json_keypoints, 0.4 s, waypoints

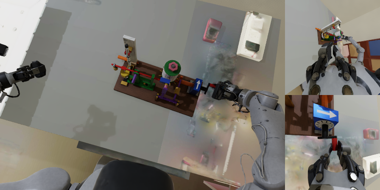R 578 -282 91, 32 68 -66, 92 -7 38, 17. L 386 431 352, 66 -67 -33, -15 -56 81, 0. Camera 242 4 1031, 21 6 -98, 26 -97 0
{"right": {"points": [539.0, -363.5, 170.5, 560.8, -280.6, 84.4, 594.6, -283.2, 98.4]}, "left": {"points": [306.6, 511.5, 391.9, 384.8, 425.7, 359.9, 387.9, 436.9, 343.6]}}

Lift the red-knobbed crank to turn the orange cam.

{"right": {"points": [542.8, -363.7, 161.8, 572.6, -281.2, 79.2, 591.0, -282.6, 86.9]}, "left": {"points": [306.5, 511.3, 392.0, 384.8, 425.6, 360.0, 387.9, 437.0, 343.4]}}
